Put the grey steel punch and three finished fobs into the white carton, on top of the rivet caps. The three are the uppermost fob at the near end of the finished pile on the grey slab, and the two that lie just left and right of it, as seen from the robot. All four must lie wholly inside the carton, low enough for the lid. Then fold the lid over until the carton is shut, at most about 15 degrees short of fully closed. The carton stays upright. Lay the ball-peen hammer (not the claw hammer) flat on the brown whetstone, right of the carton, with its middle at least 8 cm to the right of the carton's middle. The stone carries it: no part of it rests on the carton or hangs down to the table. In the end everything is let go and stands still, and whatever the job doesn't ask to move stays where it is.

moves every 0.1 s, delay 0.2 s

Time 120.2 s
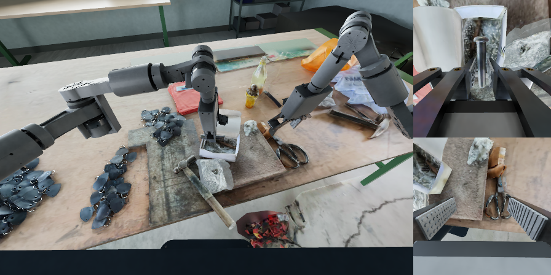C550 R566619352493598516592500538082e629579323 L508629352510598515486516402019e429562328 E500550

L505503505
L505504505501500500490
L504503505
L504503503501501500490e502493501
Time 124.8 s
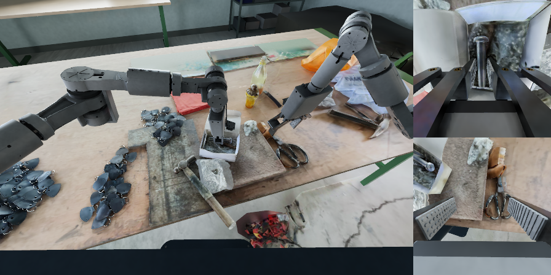C550 R566619352493598516592500538082e629579323 L515641359511598518483520403019e435555328 E500550

L499504501
L500503500
L500504500
L500504500
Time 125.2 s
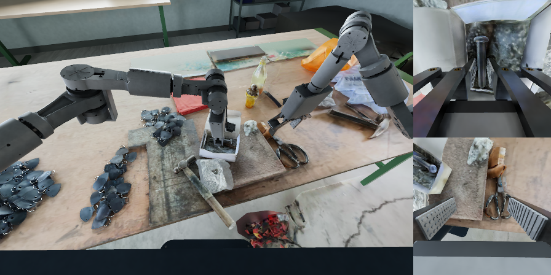C550 R566619352493598516592500538082e629579323 L514642359511598518484520403019e435554328 E500550

L500503500
L500504500
L500504500
L500504500e501495501
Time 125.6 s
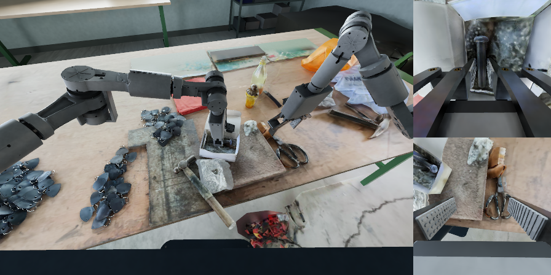C550 R566619352493598516592500538082e629579323 L514644359511598518484520403019e435554328 E500550

L499505500e501495501
L500500500
L500500500
hold
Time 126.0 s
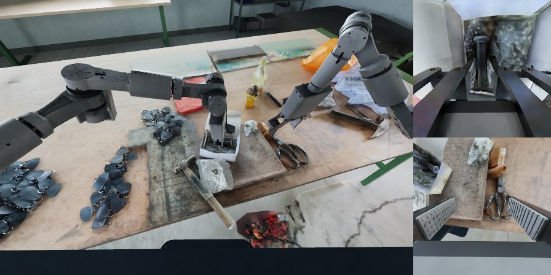C550 R566619352493598516592500538082e629579323 L515645359511598519484520403019e435554328 E500550

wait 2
L500501500500500500514
L500500500500500500512
L500500500500500500512
L500501500500500500505
hold
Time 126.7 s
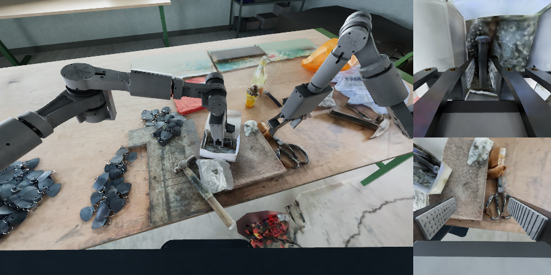C550 R566619352493598516592500538082e629579323 L515645360511598519484521404028e435553328 E500550

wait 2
L500487500
L500475500
L497470500500498500500
L493467503500496500500
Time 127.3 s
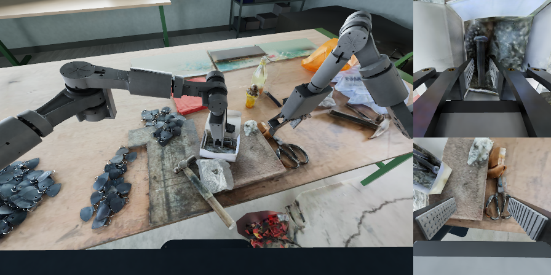C550 R566619352493598516592500538082e629579323 L515640359511598518483520403029e434551329 E500550

L482471506500490499508
L473476509499484499508
L468477510499483500512
L468477509499483500508
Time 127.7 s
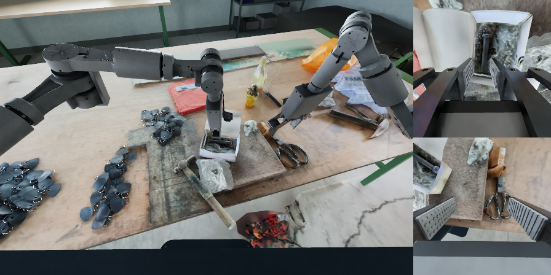C550 R566619352493598516592500538082e629579323 L507629360508598518498518402034e429544331 E500550

L472481507499486500509
L476483507499488500506
L481489505500490499507e486501503
L486494505500492499505e489504502
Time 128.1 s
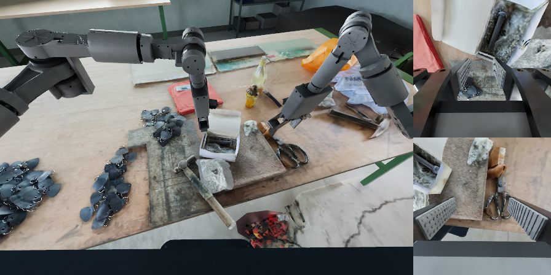C550 R566619352493598516592500538082e629579323 L494620363504598518521517404043e421540334 E500550

L488497503499493500500
L492498503500496500500
L492500503500493500500
L488501503499488500500
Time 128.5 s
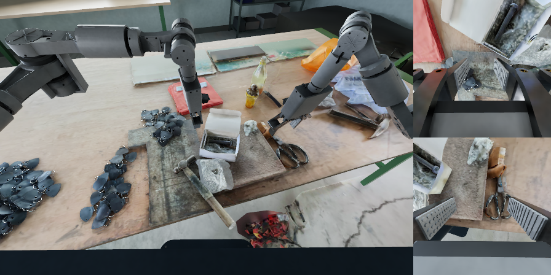C550 R566619352493598516592500538082e629579323 L489618364502598518530516406046e417539335 E500550

L491501503499491500500
L491504503499491500506
L489506503499488500506
L489506503500489500505
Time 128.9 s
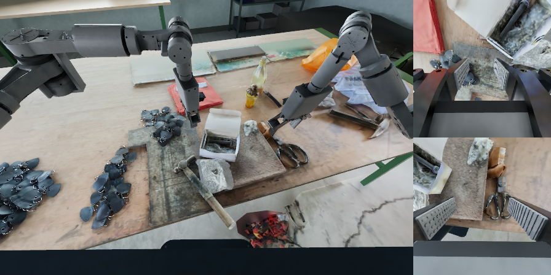C550 R566619352493598516592500538082e629579323 L485619365499599516547514413048e415540335 E500550

L490506503500490500505
L489508502499489500500
L489508503499488500500
L494505502499494500500
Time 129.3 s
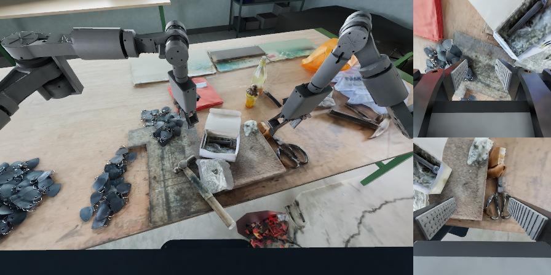C550 R566619352493598516592500538082e629579323 L481622366497599515559514421052e413542335 E500550

L494505502499494500500e496509500
L490507503500490500500e495511500
L489508502499489499500
L494504501499493500500
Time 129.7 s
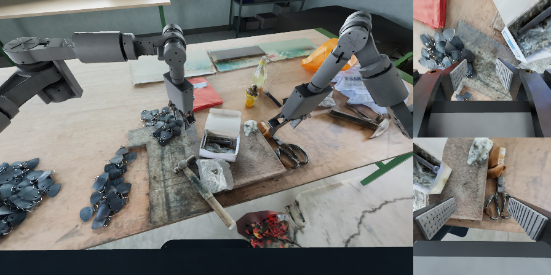C550 R566619352493598516592500538082e629579323 L476625367495599513571513431052e411544335 E500550

L494505502500493500506
L490507503500490500506
L489509502499489500505
L494505502499494500500
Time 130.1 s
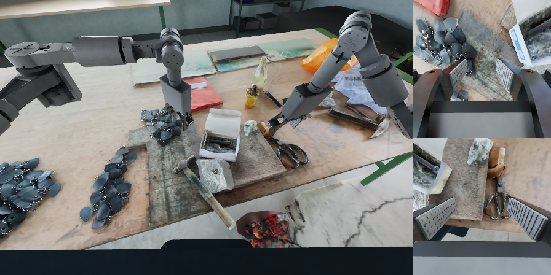C550 R566619352493598516592500538082e629579323 L473628367494599511580512441056e410546335 E500550

L493505502499494500500
L490507503500489500500
L489508503499488500500
L494504502499494500500
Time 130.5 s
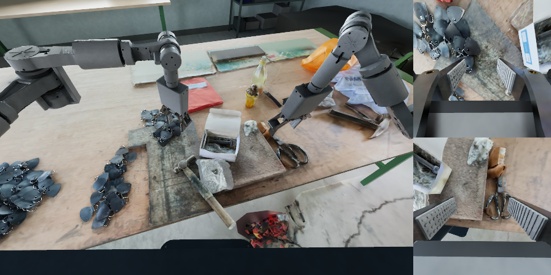C550 R566619352493598516592500538082e629579323 L470630368493599509586511450056e408548335 E500550

L494504502500494500506
L490507502500490500506
L489508503499489500505
L493505502499493500500
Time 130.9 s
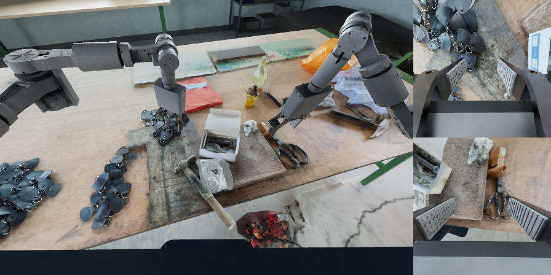C550 R566619352493598516592500538082e629579323 L466632369492599507592511462060e407549335 E500550

L494504502500494500500
L493505502500492500500
L492506502499492500500e496509499
L493505502499493500500e497509499
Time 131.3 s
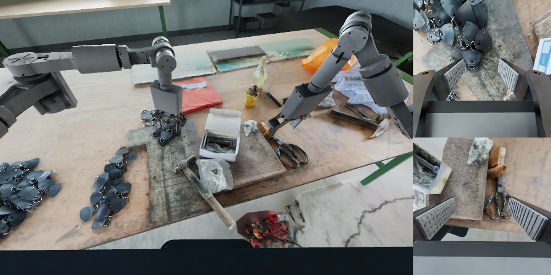C550 R566619352493598516592500538082e629579323 L463635370491599505596510473060e405551335 E500550

L496504501500495500500
L496504501500495500506
L495504502500495500506
L495503502500495500505
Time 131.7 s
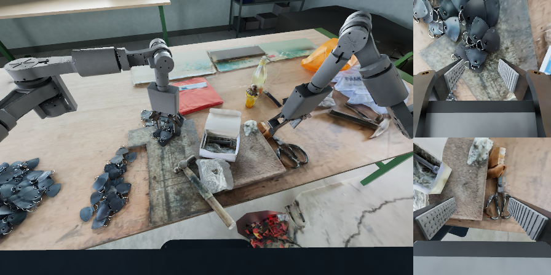C550 R566619352493598516592500538082e629579323 L460637370490599503598511482061e404553334 E500550

L496503501499496500500
L496503501499496500500
L496502502500496500500
L496502502500497500500
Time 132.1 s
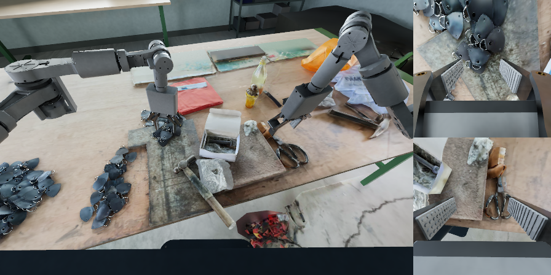C550 R566619352493598516592500538082e629579323 L458638371490599502599510488064e403554334 E500550

L498502501500497499500
L499503501
L498503501
L499504501500499500500
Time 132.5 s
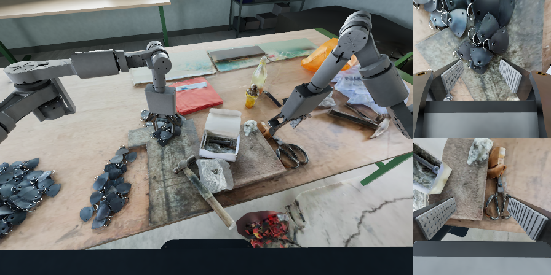C550 R566619352493598516592500538082e629579323 L457639371490600501599510492064e402555334 E500550

L499504501
L499504500500499500500
L499504501
L498504501500498501500
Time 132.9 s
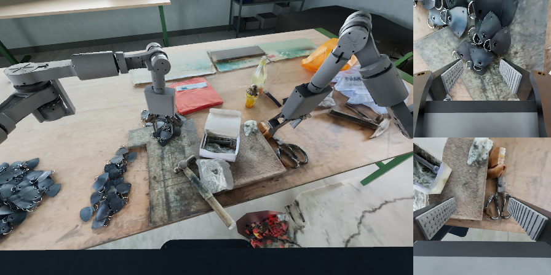C550 R566619352493598516592500538082e629579323 L456641371491600501599509494064e402556334 E500550

L499503501
hold
hold
hold
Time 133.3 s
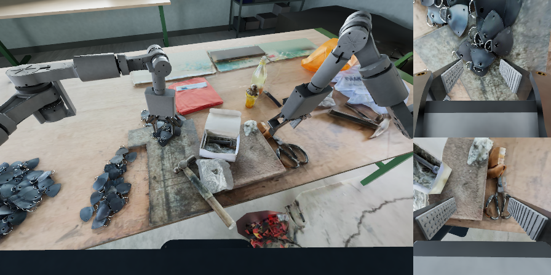C550 R566619352493598516592500538082e629579323 L456642371490599500599510496064e403557334 E500550

hold
L500501500
L500503500
L500505500
L500505500
L500503500
L500503500
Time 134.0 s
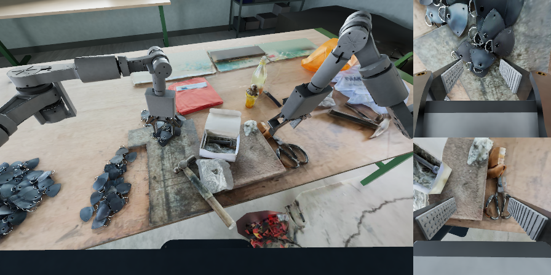C550 R566619352493598516592500538082e629579323 L456643371490599501599510496064e403557334 E500550

L500504500
L500504500
L500504500
L500503500
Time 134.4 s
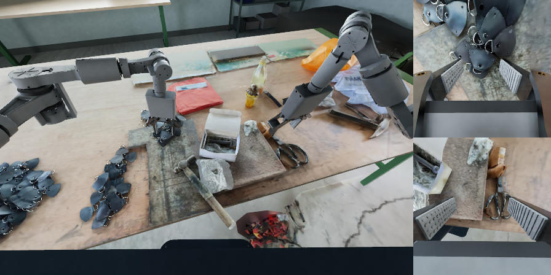C550 R566619352493598516592500538082e629579323 L456644371490599501599510496064e403558333 E500550

L500504500
L500504500
L499504500
L500505500
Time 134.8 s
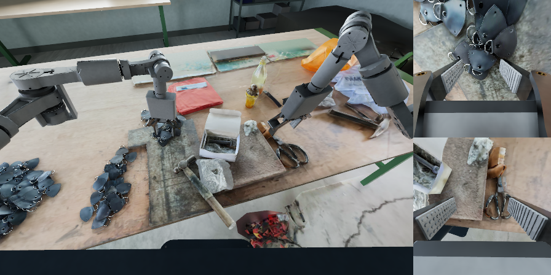C550 R566619352493598516592500538082e629579323 L456646371490599501599510496064e403559333 E500550

L500503500
L500503500
L500504500
L500504499
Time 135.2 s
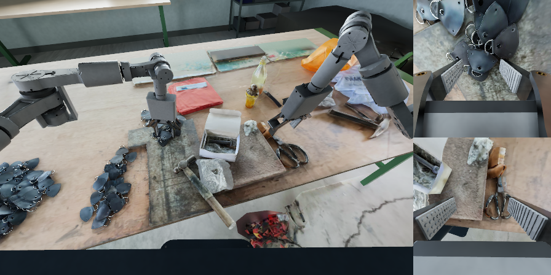C550 R566619352493598516592500538082e629579323 L456647372490599501599510496064e403560333 E500550

L500504500
L500504500
L500504500
L500502500
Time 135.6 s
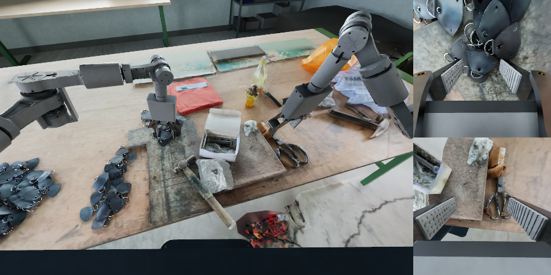C550 R566619352493598516592500538082e629579323 L456649372490599501599510496064e403560333 E500550

hold
hold
hold
hold
